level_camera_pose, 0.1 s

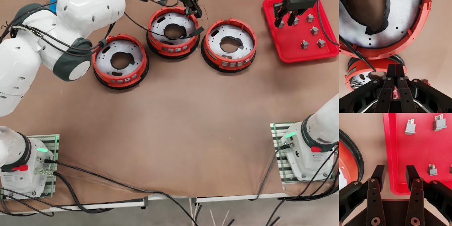R 461 972 744, 4 100 -8, 99 -3 10, 38. L 114 965 785, 44 90 1, 19 -10 98, 0. Camera 1085, 0 94 34, 100 0 0
R615743436504600492599497510038 L529741446544590501519490598000

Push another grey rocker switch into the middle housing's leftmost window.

R619743443500599489600500503038 L518740450541591493525496597000
